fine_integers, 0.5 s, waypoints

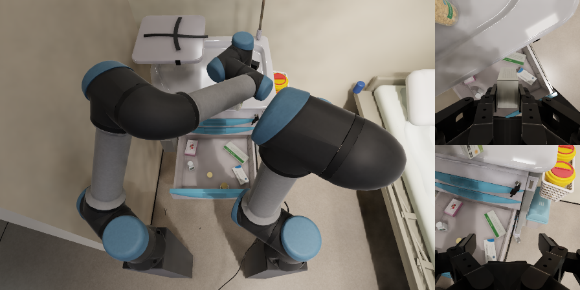R 420 -233 74, 60 16 -79, 26 -97 0, 85. L 601 -101 121, 0 0 -100, -50 -87 0, 24. Camera -123 -28 938, 51 2 -86, 0 -100 -2
41994,-23278,7434,-28666,-3784,-9924,8462,60107,-10126,12063,-30347,8095,50,2412

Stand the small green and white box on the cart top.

41991,-23275,7435,-28668,-3789,-9945,8498,71057,-13734,10985,-30346,8113,55,22
